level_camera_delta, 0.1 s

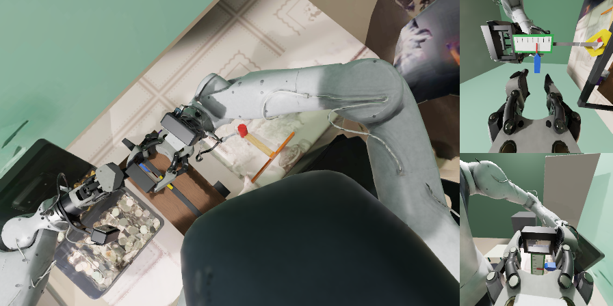R -169 622 51, -61 -27 -75, -77 -1 63, 65. L -241 716 67, 85 -13 51, 11 99 7, 29. Camera 1054, 0 99 16, 100 0 0

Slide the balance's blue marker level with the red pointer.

R500509500500500500459 L487503492500500500501
